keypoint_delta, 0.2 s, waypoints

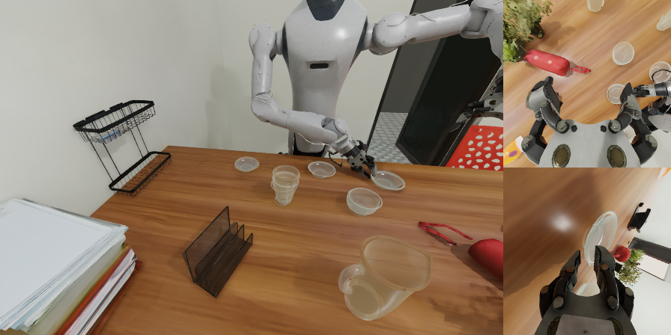R 484 534 661, 65 64 -41, 54 -77 -34, 25. L 578 263 458, -45 79 -42, -68 0 73, 113. Camera 565, -2 58 81, 100 4 0

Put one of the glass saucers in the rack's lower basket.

R501501500515481493488518509 L500500500497500503503500497
